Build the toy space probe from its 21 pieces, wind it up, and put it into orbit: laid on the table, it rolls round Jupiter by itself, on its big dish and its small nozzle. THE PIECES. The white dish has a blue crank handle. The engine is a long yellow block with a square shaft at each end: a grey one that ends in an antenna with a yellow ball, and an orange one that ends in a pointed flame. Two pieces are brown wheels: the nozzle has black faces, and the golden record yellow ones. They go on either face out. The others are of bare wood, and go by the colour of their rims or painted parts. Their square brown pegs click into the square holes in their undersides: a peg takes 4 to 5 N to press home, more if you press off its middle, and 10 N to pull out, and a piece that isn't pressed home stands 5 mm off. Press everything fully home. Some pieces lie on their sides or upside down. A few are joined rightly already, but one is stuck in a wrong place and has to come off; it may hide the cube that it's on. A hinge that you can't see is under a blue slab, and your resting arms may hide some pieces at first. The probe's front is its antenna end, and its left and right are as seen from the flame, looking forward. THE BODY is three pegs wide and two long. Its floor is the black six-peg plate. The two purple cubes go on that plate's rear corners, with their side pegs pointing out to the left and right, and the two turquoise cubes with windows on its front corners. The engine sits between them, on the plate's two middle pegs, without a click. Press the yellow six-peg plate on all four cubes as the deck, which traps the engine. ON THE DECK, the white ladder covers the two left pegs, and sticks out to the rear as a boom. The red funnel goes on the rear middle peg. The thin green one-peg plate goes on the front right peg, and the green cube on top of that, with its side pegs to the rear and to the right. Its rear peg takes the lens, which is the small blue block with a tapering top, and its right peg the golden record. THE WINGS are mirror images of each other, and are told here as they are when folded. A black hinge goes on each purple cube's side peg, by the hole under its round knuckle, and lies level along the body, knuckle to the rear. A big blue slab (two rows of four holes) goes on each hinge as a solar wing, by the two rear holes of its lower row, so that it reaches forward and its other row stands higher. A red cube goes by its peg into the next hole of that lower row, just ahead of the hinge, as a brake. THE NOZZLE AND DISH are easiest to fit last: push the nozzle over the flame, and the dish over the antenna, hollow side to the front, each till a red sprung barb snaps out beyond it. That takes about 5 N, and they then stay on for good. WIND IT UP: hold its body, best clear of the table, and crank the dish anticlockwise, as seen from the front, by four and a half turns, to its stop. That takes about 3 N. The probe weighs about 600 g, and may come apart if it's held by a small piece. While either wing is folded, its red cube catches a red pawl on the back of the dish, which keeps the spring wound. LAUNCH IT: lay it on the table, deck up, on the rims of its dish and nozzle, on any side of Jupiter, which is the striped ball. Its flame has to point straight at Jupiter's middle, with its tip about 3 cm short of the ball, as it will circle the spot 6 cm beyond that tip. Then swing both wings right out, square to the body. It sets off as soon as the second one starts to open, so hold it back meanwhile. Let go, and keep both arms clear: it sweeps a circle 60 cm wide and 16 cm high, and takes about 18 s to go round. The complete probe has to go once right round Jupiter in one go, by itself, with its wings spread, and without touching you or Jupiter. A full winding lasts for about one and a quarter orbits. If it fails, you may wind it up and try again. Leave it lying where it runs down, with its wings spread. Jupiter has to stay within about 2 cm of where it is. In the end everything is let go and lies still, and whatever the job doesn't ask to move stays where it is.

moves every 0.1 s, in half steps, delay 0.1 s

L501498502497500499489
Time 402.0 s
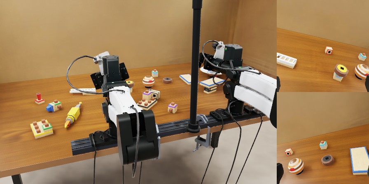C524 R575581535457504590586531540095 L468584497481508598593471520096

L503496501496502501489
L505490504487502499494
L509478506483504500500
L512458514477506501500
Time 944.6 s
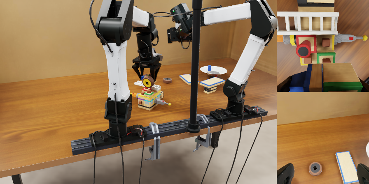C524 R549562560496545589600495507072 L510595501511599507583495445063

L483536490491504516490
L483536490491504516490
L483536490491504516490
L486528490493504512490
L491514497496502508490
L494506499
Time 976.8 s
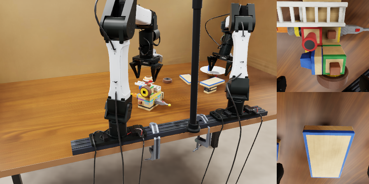C524 R606608560476595482559500419095 L508594500501600498582498443082

hold
hold
R499502498497500502500
R499502498496500505500
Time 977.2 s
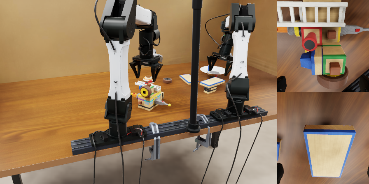C524 R606608560475595482559500419095 L508594500501600498582498443082

R498504497492500510500
R497506495490500514500
R492512496489498520500
R488516493490496521500
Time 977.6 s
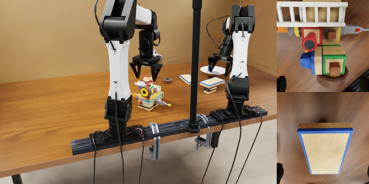C524 R606608559471593477557498418095 L508594500501600498582498443082

R484520494492496520500
R483522492495496518500
R485516496499496513500
R487516492500496507500
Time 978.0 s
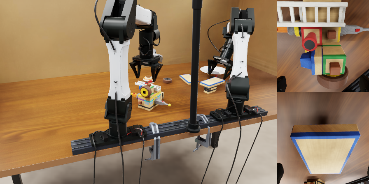C524 R604612558462588471557498418095 L508594500501600498582498443082

R488522489501496504500
R487526487
R487520487
R487518487
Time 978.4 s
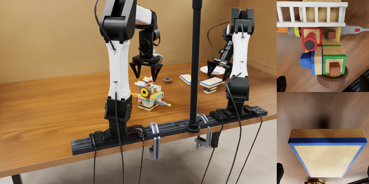C524 R603614558460587472557499418095 L508594500501600498582498443082

R485520486
R487518487
R488512489
R486508490
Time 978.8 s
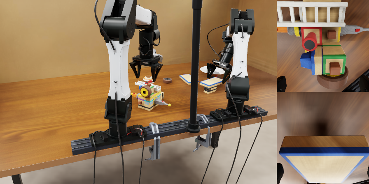C524 R603617557460587471556499417095 L508594500501600498582498443082

R487506492
R487504492
R488504493
R488504493
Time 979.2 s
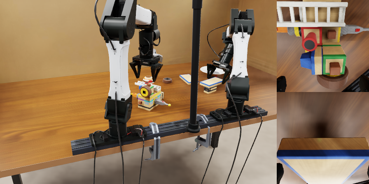C524 R603617557460587471556499417095 L508594500501600498582498443082

R488504493
R488504493
R488502493
R488500493
R491498497
R494496499
